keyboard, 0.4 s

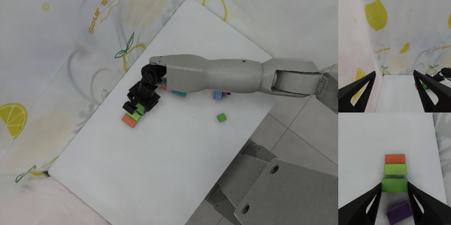R -116 801 81, -34 82 -46, -79 1 61, 57. L -152 406 -281, -79 11 61, 61 0 79, 89. Camera 839, 0 100 7, 100 0 0

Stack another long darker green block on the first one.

R> a1 f3 s3 x41
